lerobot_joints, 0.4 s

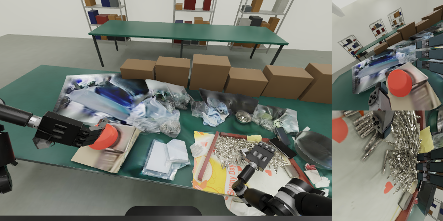R joints 118 -73 -114 4 86 -77 -28, 513 -579 27, 8 -16 -98, -4 99 -16, 114, tips -115 -42 143, -162 -174 130, -137 -196 130, -109 -214 123. L joints -88 -45 -144 114 -103 -124 -58, 477 410 384, 90 29 -33, 30 -95 -2, 114, tips -112 41 144, -161 174 130, -136 197 129, -109 215 122. Torso joints 127. Base. Camera 42 0 908, 72 -1 -70, 0 -100 1
{"right_j1.pos": 118.1, "right_j2.pos": -73.2, "right_j3.pos": -114.5, "right_j4.pos": 4.0, "right_j5.pos": 86.2, "right_j6.pos": -77.4, "right_j7.pos": -28.2, "right_grip.pos": 100, "right_thumb_x.pos": -114.6, "right_thumb_y.pos": -42.1, "right_thumb_z.pos": 143.2, "right_index_x.pos": -162.1, "right_index_y.pos": -174.2, "right_index_z.pos": 130.0, "right_middle_x.pos": -136.5, "right_middle_y.pos": -196.0, "right_middle_z.pos": 130.5, "right_ring_x.pos": -109.5, "right_ring_y.pos": -214.4, "right_ring_z.pos": 122.8, "left_j1.pos": -88.4, "left_j2.pos": -45.2, "left_j3.pos": -143.9, "left_j4.pos": 113.7, "left_j5.pos": -103.0, "left_j6.pos": -124.0, "left_j7.pos": -58.5, "left_grip.pos": 100, "left_thumb_x.pos": -111.6, "left_thumb_y.pos": 41.3, "left_thumb_z.pos": 144.1, "left_index_x.pos": -161.0, "left_index_y.pos": 174.3, "left_index_z.pos": 129.5, "left_middle_x.pos": -136.0, "left_middle_y.pos": 196.7, "left_middle_z.pos": 129.2, "left_ring_x.pos": -108.7, "left_ring_y.pos": 214.6, "left_ring_z.pos": 121.6, "t1.pos": 127.5, "forward.pos": 0.0, "left.pos": 0.0, "turn_left.pos": 0.0}

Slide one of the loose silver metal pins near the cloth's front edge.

{"right_j1.pos": 116.6, "right_j2.pos": -72.7, "right_j3.pos": -114.1, "right_j4.pos": 1.4, "right_j5.pos": 86.5, "right_j6.pos": -77.5, "right_j7.pos": -29.4, "right_grip.pos": 100, "right_thumb_x.pos": -114.1, "right_thumb_y.pos": -42.4, "right_thumb_z.pos": 143.1, "right_index_x.pos": -162.0, "right_index_y.pos": -174.0, "right_index_z.pos": 130.1, "right_middle_x.pos": -135.8, "right_middle_y.pos": -195.2, "right_middle_z.pos": 130.9, "right_ring_x.pos": -109.1, "right_ring_y.pos": -213.9, "right_ring_z.pos": 123.0, "left_j1.pos": -88.4, "left_j2.pos": -45.2, "left_j3.pos": -143.9, "left_j4.pos": 113.7, "left_j5.pos": -103.0, "left_j6.pos": -124.0, "left_j7.pos": -58.5, "left_grip.pos": 100, "left_thumb_x.pos": -111.6, "left_thumb_y.pos": 41.3, "left_thumb_z.pos": 144.1, "left_index_x.pos": -160.4, "left_index_y.pos": 173.6, "left_index_z.pos": 129.9, "left_middle_x.pos": -135.3, "left_middle_y.pos": 195.8, "left_middle_z.pos": 129.7, "left_ring_x.pos": -108.6, "left_ring_y.pos": 214.6, "left_ring_z.pos": 121.7, "t1.pos": 127.5, "forward.pos": 0.0, "left.pos": 0.0, "turn_left.pos": 0.0}
